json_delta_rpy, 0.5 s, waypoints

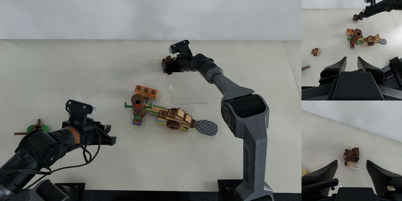R 542 -89 61, 53 38 -76, 47 -88 -11, 79. L 194 151 232, 47 -35 -81, -34 -92 20, 29. Camera 2 2 849, 42 1 -91, 1 -100 0

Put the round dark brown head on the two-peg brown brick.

{"right": {"position": {"x": 1.6, "y": 4.1, "z": 0.4}, "rotation": {"roll": -0.1, "pitch": -0.2, "yaw": 0.6}}, "left": {"position": {"x": -0.1, "y": 0.4, "z": 0.1}, "rotation": {"roll": 0.1, "pitch": 0.0, "yaw": 0.1}, "grip": 0.30}}
